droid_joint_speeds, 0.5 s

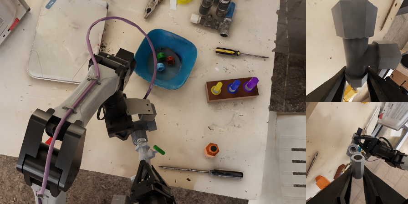R joints 78 75 25 10 49 -84, 185 36 134, 84 34 -42, 19 54 82, 22. L joints -13 120 83 -75 16 56, 276 120 57, -42 -19 -89, -81 -36 46, 40. Camera 142 12 990, 23 4 -97, 17 -99 0

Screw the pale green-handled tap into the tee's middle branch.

[-0.03, 0.04, -0.01, 0.08, -0.02, 0.01, 1.00, 0.00, 0.00, 0.00, 0.00, 0.00, 0.00, 1.00]
